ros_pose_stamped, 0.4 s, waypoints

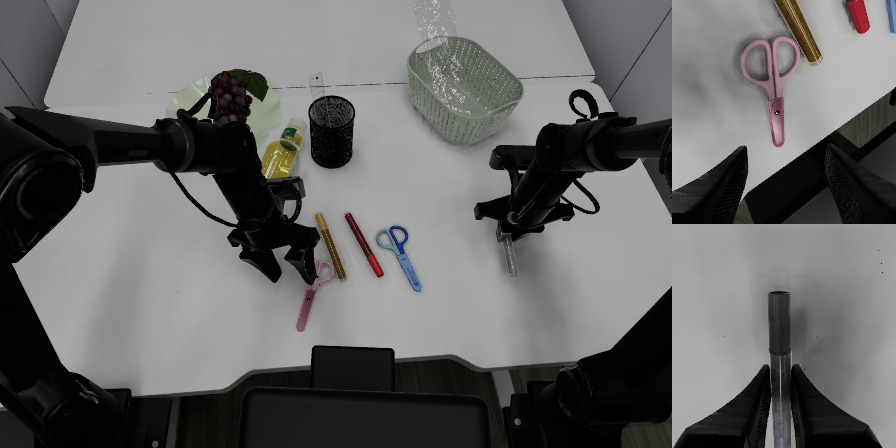R 283 -292 44, 6 3 -100, 0 -100 -3, 14. L 195 55 76, -36 -35 -87, -26 -86 45, 57. Camera -114 -1 697, 54 -1 -84, -1 -100 1
right_pose: {position: {x: 0.2834, y: -0.2919, z: 0.0436}, orientation: {x: -0.999, y: -0.001, z: -0.029, w: 0.014}}
right_gripper: {position: 0.0139}
left_pose: {position: {x: 0.1951, y: 0.0554, z: 0.0756}, orientation: {x: 0.951, y: -0.169, z: -0.150, w: 0.209}}
left_gripper: {position: 0.0575}

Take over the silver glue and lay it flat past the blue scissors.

right_pose: {position: {x: 0.2616, y: -0.3132, z: 0.0233}, orientation: {x: -1.000, y: -0.005, z: -0.004, w: -0.002}}
right_gripper: {position: 0.0000}
left_pose: {position: {x: 0.1950, y: 0.0529, z: 0.0661}, orientation: {x: 0.971, y: -0.155, z: -0.127, w: 0.132}}
left_gripper: {position: 0.0583}
